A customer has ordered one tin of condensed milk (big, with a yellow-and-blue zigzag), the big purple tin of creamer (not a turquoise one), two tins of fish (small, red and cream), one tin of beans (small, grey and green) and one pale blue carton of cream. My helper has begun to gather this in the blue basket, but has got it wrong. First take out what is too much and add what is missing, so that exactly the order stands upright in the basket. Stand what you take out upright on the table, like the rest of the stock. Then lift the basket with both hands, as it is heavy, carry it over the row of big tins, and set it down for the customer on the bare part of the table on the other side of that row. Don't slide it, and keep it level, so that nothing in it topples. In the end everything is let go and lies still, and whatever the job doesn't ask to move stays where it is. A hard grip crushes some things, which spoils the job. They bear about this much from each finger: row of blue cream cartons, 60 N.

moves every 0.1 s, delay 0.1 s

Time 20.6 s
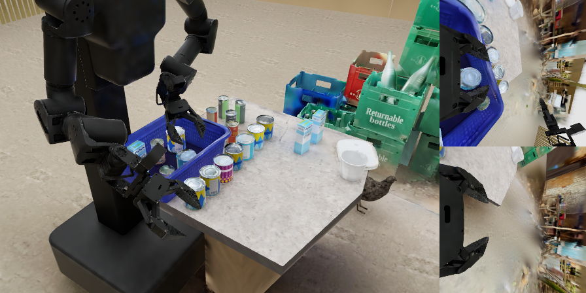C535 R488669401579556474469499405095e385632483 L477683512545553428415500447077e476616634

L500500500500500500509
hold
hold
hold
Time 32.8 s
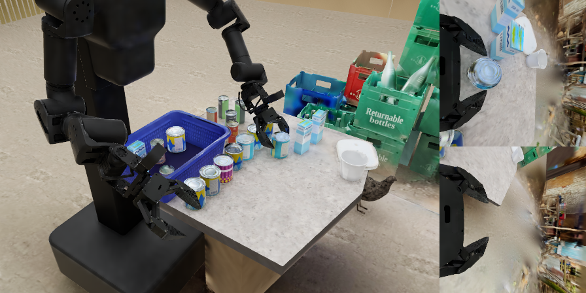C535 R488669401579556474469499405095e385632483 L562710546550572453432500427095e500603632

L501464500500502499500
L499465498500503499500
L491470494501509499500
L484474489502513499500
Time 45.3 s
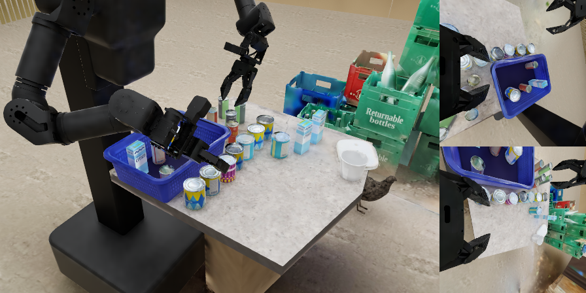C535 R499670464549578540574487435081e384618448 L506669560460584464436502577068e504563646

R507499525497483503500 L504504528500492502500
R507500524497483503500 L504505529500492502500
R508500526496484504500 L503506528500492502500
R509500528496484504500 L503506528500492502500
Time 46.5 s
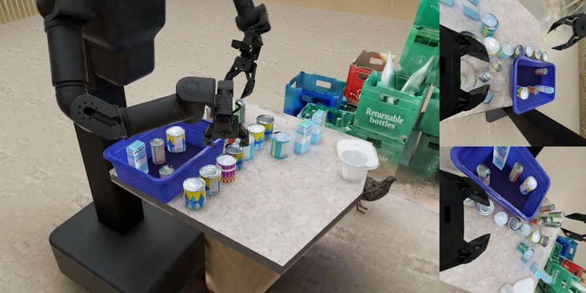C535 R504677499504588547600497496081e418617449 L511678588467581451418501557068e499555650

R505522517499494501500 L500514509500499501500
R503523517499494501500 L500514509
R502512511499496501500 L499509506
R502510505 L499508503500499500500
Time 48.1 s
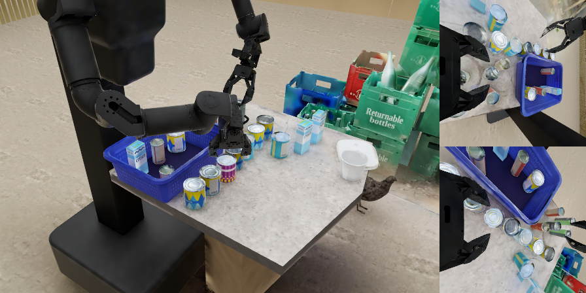C535 R506694508497589545600500506081e427617455 L512688593468581451416501555068e501562649

hold
L498501500
L498501500
hold
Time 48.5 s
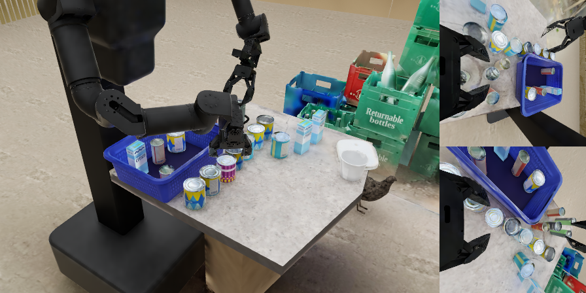C535 R506694507498589545600499507081e428617455 L512688593468581451416501555068e501562649

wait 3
R498506503
R496511506499499500500
R494514509
R495514511
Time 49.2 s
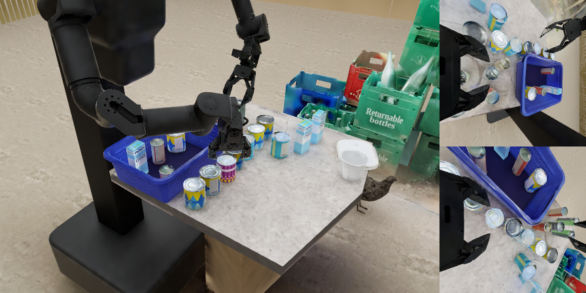C535 R506697508498590544600500506081e428617455 L512688593468581451416500555068e501562649

R496515510
R497515510
R498514510
R498512508
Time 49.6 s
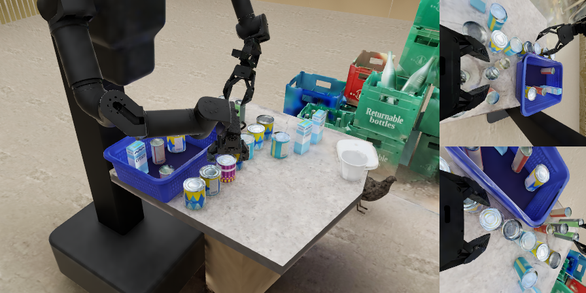C535 R505703511497590544600500507081e428618458 L512688593468581451416500555068e501562649

R498509507
R499505505e505497499
R500504505e505497499
R501505501
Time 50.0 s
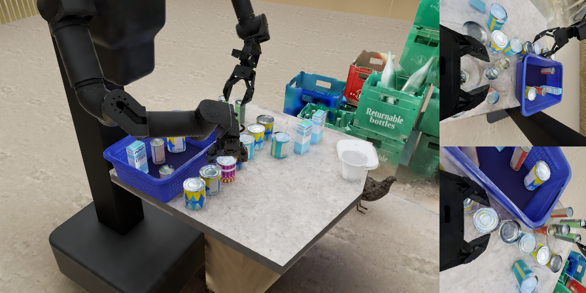C535 R504706513497589545600500507081e429619459 L512688593468581451416500555068e501562649

R500507503
R500506506
R500505505
R499503504
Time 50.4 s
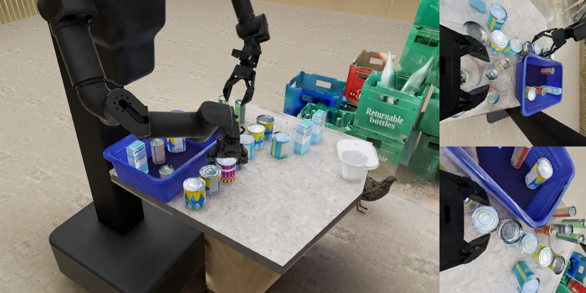C535 R504708514497590544600500507081e430618460 L512688593468581451416500555068e501562649

R499501503
R500500503
R500499502
R500499502
hold
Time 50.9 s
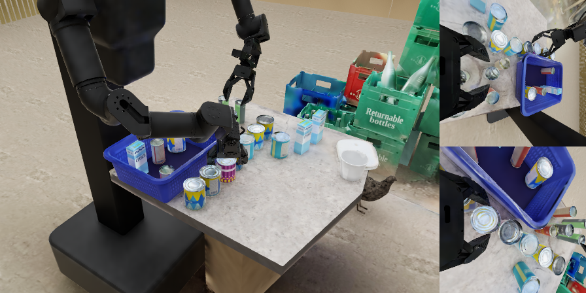C535 R504709514497590544600500507081e430619460 L512688593468581451416500555068e501562649

hold
hold
R500500500499500500460
R500500500499500500460
R499500501500500500460
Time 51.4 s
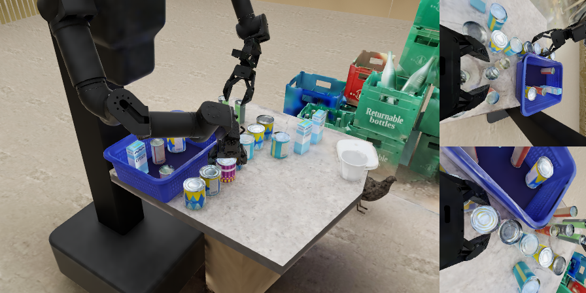C535 R504709514497590544600500507074e430619461 L512688593468581451416500555068e501562649

R500500501500500500460
R500500500500500500460
R500500500500500500460
R500493499
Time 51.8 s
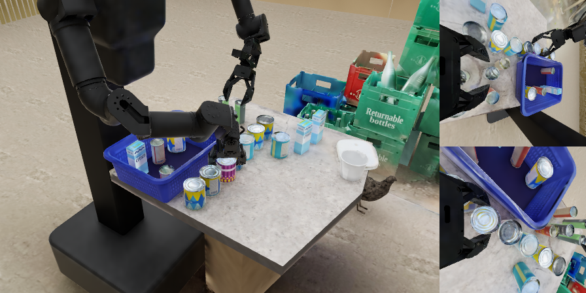C535 R504709514497590544600500507072e430619460 L512688593468581451416500555068e501562649

R500485498
R502476498
R504470497
R504462497
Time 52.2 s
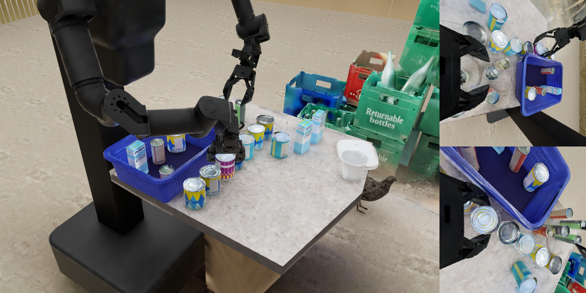C535 R503703514496590543600501507072e429618458 L512688593468581451416500555068e501562649

R504456498500501499490
R504453499500502499490
R503452500501503498490
R495454502501504498490
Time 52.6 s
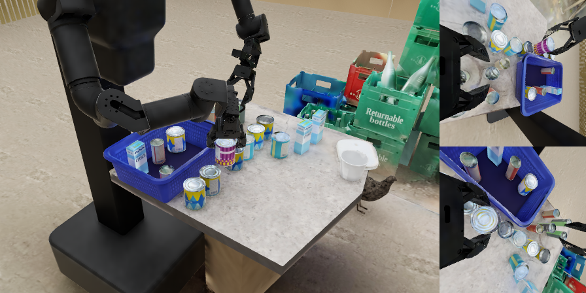C535 R503687514497590543600501505072e427616454 L512688593468581451416500555068e501562649

R487457503500504499490
R490475503
R498491502
R501499498
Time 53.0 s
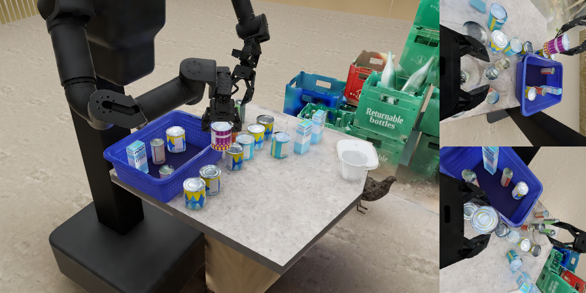C535 R499674515499590544600500501072e424615450 L512688593468581451416500555068e501562649

R501498498
R501498499
R502498499
R502499499
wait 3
R488494503500502500490
R475488505500504500490
R465491509501504500490
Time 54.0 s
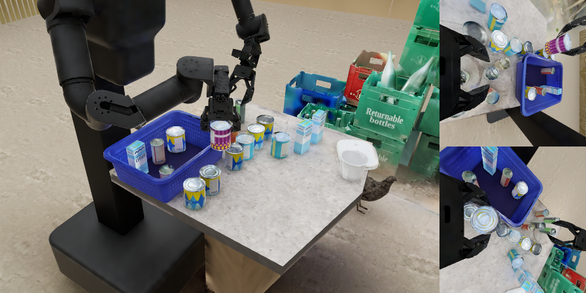C535 R497672515501590543600500498072e422615450 L512688593468581451416500555068e501562649

R462497509500504500490
R461501509500504501490
R461501510501504501490
R462504509501504501490
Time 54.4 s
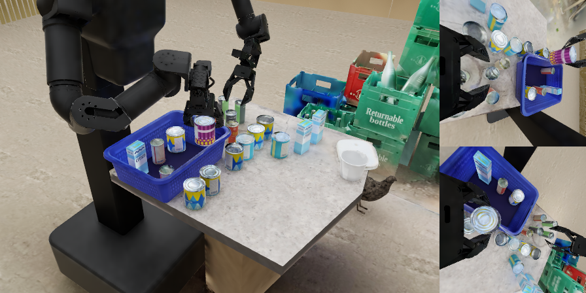C535 R484670517504590543600499491072e412617448 L512688593468581451416500555068e501562649

R461507509501503501490
R462512508500503501490
R463515508500504501490
R467521508501503501490
